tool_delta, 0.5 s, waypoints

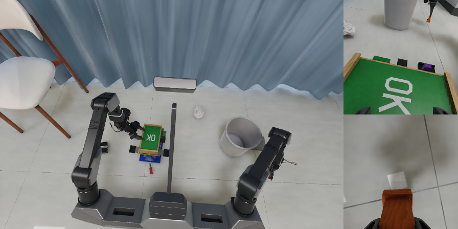R 570 1194 212, -12 98 -16, 96 7 -28, 30. L -164 1075 453, 73 67 -12, 1 -19 -98, 62. Camera 1284, 2 87 49, 100 -2 0

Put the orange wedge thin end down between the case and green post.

R472335391555490474470 L597544542477532447501
